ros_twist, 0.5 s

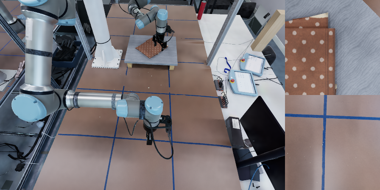R 430 -835 190, -5 -7 -100, 3 -100 7, 87. L 490 -21 161, 0 0 -100, 71 -71 0, 87. Camera 418 -1121 1002, -4 57 -82, 100 7 0

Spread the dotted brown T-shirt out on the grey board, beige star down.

right_twist: {linear: {x: 0.000, y: 0.000, z: 0.000}, angular: {x: 0.00, y: 0.00, z: 0.00}}
right_gripper: {position: 0.087}
left_twist: {linear: {x: 0.000, y: 0.001, z: 0.000}, angular: {x: 0.00, y: 0.00, z: 0.00}}
left_gripper: {position: 0.087}
